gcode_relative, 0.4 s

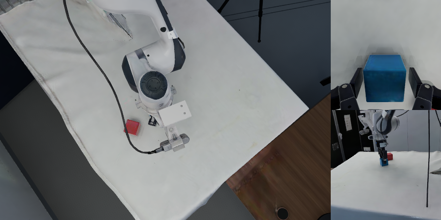R 567 -155 29, 0 0 -100, 58 -81 0, 69. Camera 724 -242 934, -15 12 -98, 63 78 0

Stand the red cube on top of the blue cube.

G91 G1 X-2.0 Y-20.0 Z39.6 A-0.1 B-0.2 C0.0 S88.4
